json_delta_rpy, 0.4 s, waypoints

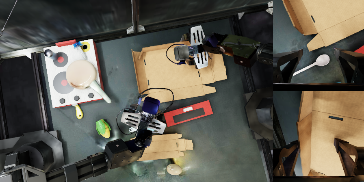R 316 -183 24, 25 29 -92, -96 -6 -28, 62. L 113 17 58, 50 -25 -83, -44 -90 0, 63. Camera 131 54 767, 7 -2 -100, -19 -98 0

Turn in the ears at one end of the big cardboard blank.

{"right": {"position": {"x": -13.0, "y": -14.6, "z": -22.5}, "rotation": {"roll": -3.4, "pitch": 3.0, "yaw": 0.3}, "grip": 0.99}, "left": {"position": {"x": 2.3, "y": 2.4, "z": -7.2}, "rotation": {"roll": 1.3, "pitch": -0.8, "yaw": -0.4}, "grip": 1.00}}
